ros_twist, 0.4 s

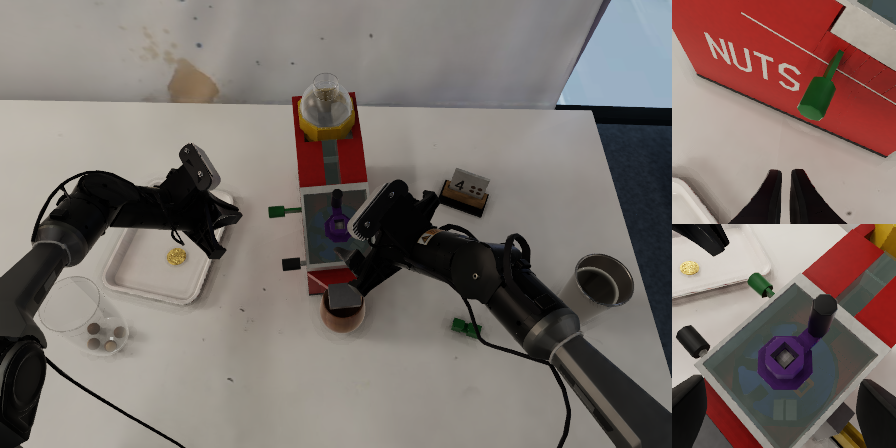R 346 -57 232, 55 55 -63, 78 -61 13, 79. L 414 147 157, 37 -60 -71, -85 -53 1, 5. Camera -5 -18 854, 50 0 -86, 2 -100 1

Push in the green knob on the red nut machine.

right_twist: {linear: {x: 0.047, y: 0.037, z: -0.057}, angular: {x: 0.00, y: -0.07, z: 0.00}}
right_gripper: {position: 0.048}
left_twist: {linear: {x: 0.029, y: -0.063, z: -0.047}, angular: {x: 0.00, y: 0.01, z: 0.00}}
left_gripper: {position: 0.004}
